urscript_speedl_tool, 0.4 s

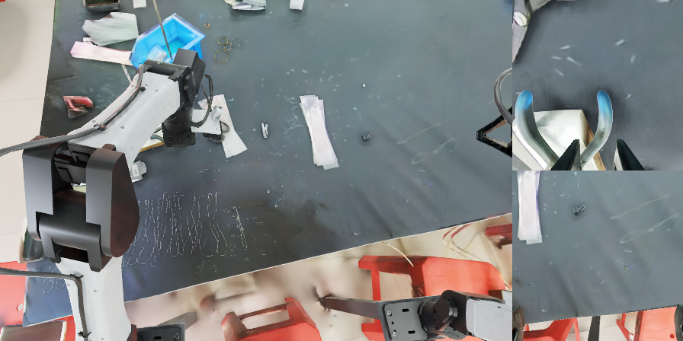R 416 343 220, -7 89 45, 100 3 10, 98. L -163 602 346, -23 96 14, 19 19 -96, 23. Camera 655, 5 92 40, 100 -5 0

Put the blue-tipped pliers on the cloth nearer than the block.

speedl(in_tool([0.000, 0.000, 0.000, 0.00, 0.00, 0.00]), a=5) # right
rq_move(0) # right
speedl(in_tool([0.001, -0.002, 0.026, 0.00, 0.00, -0.02]), a=5) # left
rq_move(199) # left
